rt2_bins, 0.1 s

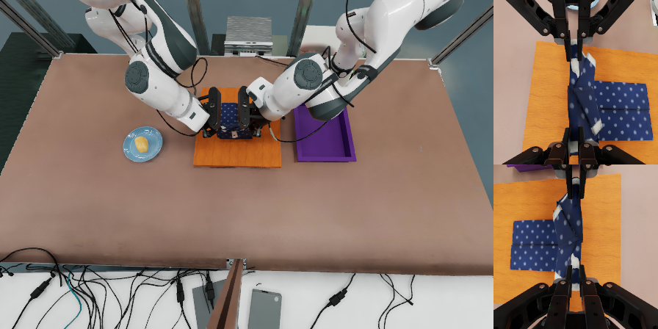R 464 -89 276, -18 37 -91, 98 3 -18, 12. L 461 27 280, -16 -40 -90, -98 -4 19, 12. Camera 838 29 932, -32 -1 -95, -2 100 0

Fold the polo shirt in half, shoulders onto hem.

0 128 128 128 128 128 128 254 128 128 128 128 128 128 254
